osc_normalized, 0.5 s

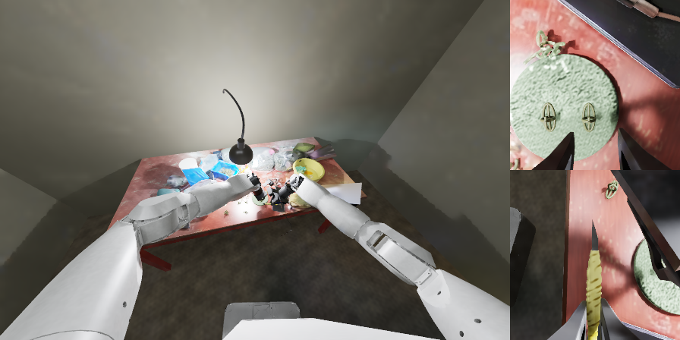R 601 -55 99, -12 57 -81, 98 18 -1, 10. L 663 2 69, 16 -30 -94, -87 -50 1, 31. Base. Camera 158 58 839, 70 -2 -72, -2 -100 1

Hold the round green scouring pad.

[-0.121, 0.371, -0.223, -0.328, -0.059, 0.006, 1.00, 0.049, 0.503, 0.080, -0.309, -0.192, -0.069, 0.29, 0.000, 0.000, 0.000]
